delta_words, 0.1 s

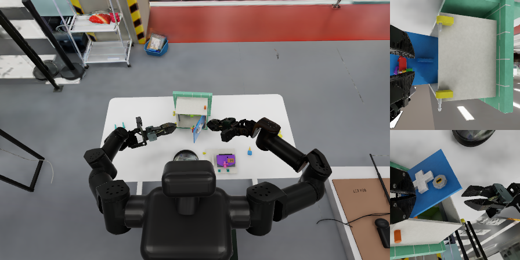R 67 1068 629, -74 54 40, -21 -75 63, 0. L -124 1124 649, 94 0 33, 0 -100 1, 23. Camera 1256, -1 87 49, 100 1 0

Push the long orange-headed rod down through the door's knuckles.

R right 1 down 10 near 11 tipnear 5 cw 5 tipleft 6 L left 10 tipaway 0 open 1
